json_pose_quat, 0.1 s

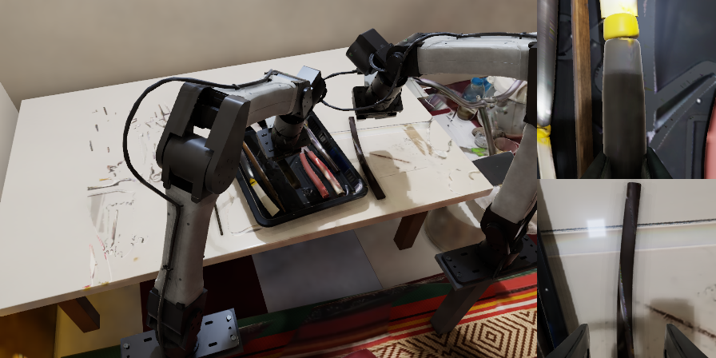R 366 -189 128, 45 -9 -89, -17 -98 1, 41. L 336 40 86, 35 3 -93, 15 -99 2, 17. Camera -296 232 743, 64 -17 -75, -27 -96 -1
{"right": {"position": [0.366, -0.189, 0.128], "rotation": [0.026, 0.969, -0.083, 0.232], "gripper": 0.041}, "left": {"position": [0.336, 0.040, 0.086], "rotation": [0.002, -0.981, -0.076, -0.181], "gripper": 0.017}}

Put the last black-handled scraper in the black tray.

{"right": {"position": [0.353, -0.185, 0.079], "rotation": [0.017, 0.977, -0.081, 0.195], "gripper": 0.040}, "left": {"position": [0.330, 0.046, 0.051], "rotation": [0.014, -0.983, -0.069, -0.171], "gripper": 0.001}}
